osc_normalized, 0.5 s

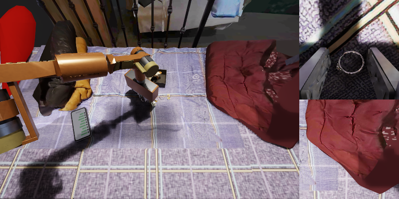R 428 -460 327, 28 0 -96, 2 -100 1, 84. L 463 35 24, -4 -2 -100, -61 -79 4, 27. Camera 170 2 586, 45 0 -89, 0 -100 0

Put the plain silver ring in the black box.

[0.000, 0.000, 0.000, 0.000, 0.000, 0.000, -0.99, 0.017, 0.022, -0.016, 0.000, 0.000, 0.000, 0.36]
